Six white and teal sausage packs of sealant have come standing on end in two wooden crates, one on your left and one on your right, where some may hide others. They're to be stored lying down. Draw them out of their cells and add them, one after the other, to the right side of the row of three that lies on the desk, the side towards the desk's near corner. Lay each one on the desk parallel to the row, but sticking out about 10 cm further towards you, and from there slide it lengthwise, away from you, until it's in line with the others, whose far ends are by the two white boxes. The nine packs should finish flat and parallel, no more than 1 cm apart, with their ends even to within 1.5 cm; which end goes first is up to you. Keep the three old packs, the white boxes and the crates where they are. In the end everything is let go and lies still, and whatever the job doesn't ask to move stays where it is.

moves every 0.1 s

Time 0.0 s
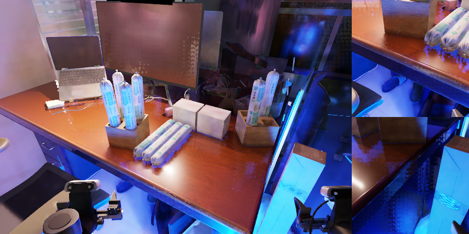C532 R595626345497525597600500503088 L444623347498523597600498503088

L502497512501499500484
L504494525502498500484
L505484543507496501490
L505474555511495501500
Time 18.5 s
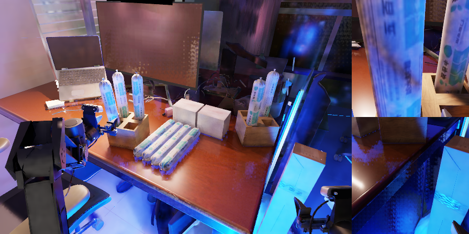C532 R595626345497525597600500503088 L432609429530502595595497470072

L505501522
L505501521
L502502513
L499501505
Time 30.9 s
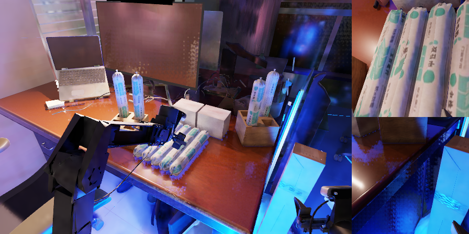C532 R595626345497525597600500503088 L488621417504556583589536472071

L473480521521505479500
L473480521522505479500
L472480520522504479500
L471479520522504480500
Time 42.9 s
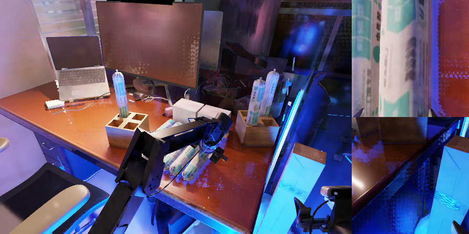C532 R595626345497525597600500503088 L527638406497581559579538451051

L482500503507499519500
L484500501504499514500
L484501502502498510500
L484501501501498508500
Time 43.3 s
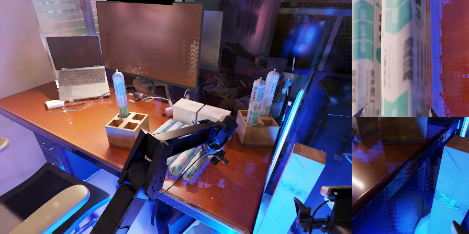C532 R595626345497525597600500503088 L527638406492578562574546452051

L484501501501498508500
L484501501501497508500
L484499501501497507500
L486499501500497506500
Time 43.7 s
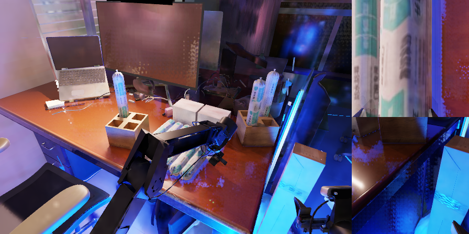C532 R595626345497525597600500503088 L525638406489577563573549453051

L491499501500498504500
L494499500
L496500501
L496500501
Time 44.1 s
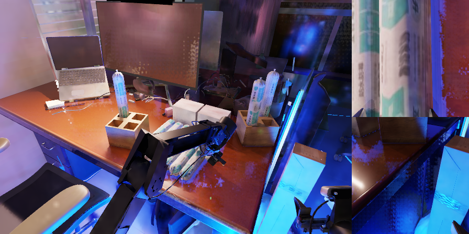C532 R595626345497525597600500503088 L524638407487577563573550453051

L497500500
L497500501
L497500501
L498500500
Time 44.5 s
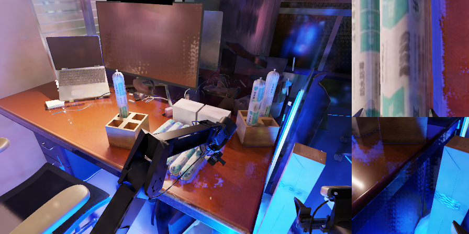C532 R595626345497525597600500503088 L524638407486577563572551454052

hold
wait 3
L502499499500500500520
L504497497500500500520
L509489495500502497512
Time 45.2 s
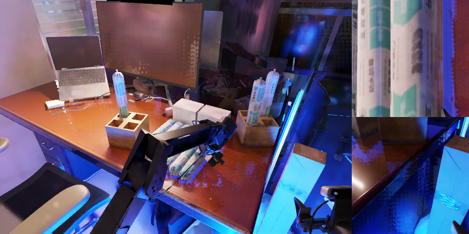C532 R595626345497525597600500503088 L522637407482575563571554455071

L514482494500504493500
L513467491502507486500
L511453488504510479500
L497461500508509475500
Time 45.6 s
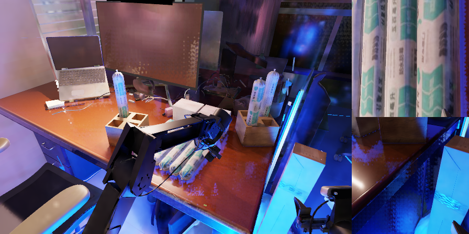C532 R595626345497525597600500503088 L518626405490574567575550456072

L484478511510508477500
L471489519511507479500
L469485521513507478500
L472478522515509477500
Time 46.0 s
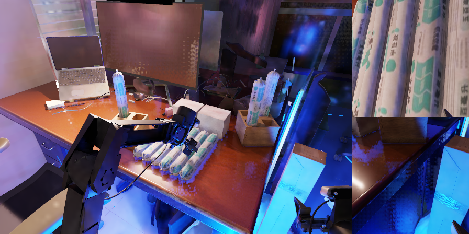C532 R595626345497525597600500503088 L497624411500566575584541464072

L472477522516509477500
L471478522516510478500
L471477522517510479500
L471476522518510479500
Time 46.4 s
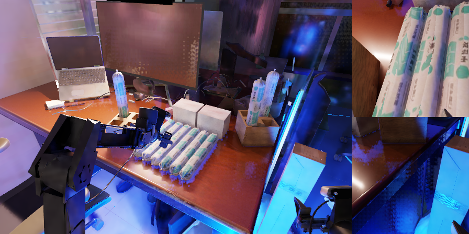C532 R595626345497525597600500503088 L476622420510552585592529472072

L471475522518510480500
L471474522518511480500
L470475522518511481500
L470479520518511482500
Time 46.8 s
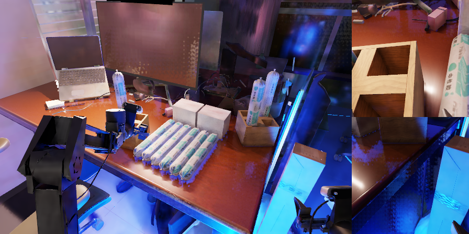C532 R595626345497525597600500503088 L454617429516534593596515478072

L470478520518511482500
L471476522518512483500
L471473523519512484500
L484476525516512487500
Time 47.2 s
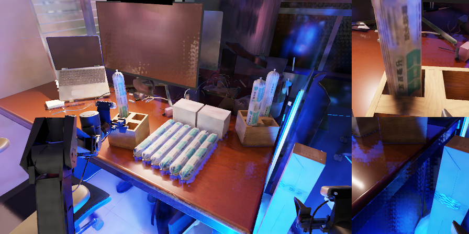C532 R595626345497525597600500503088 L433614439518515597598500482072

L496479527513512490500
L513483516509512495500
L523488504506512498500
L525488498505512500500
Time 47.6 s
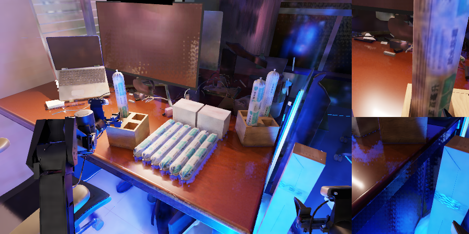C532 R595626345497525597600500503088 L429612445519508598598495481072

L525488498505512500500
L525489498505512500500
L524489498505511500500
L520492498503509500500
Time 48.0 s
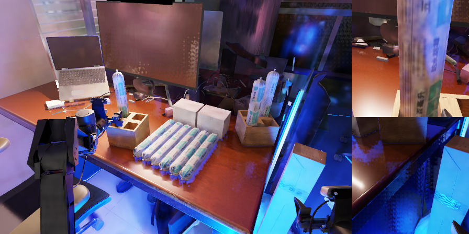C532 R595626345497525597600500503088 L432610445524505597597495476072

L513495498502507500500
L507497499501504500500
L504498499
hold
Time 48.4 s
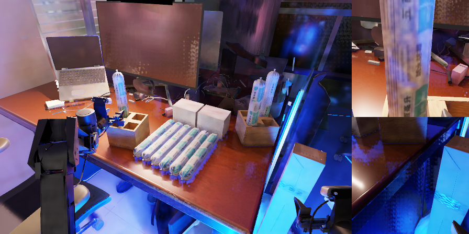C532 R595626345497525597600500503088 L435609445528503596596496472072

hold
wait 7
L502500507
L505500514
L507501520
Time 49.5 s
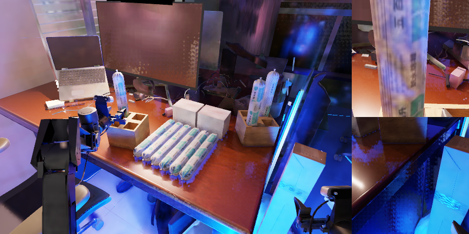C532 R595626345497525597600500503088 L437608448530502595595496470072

L508504521
L505505521
L505504520498499501500
L502504512
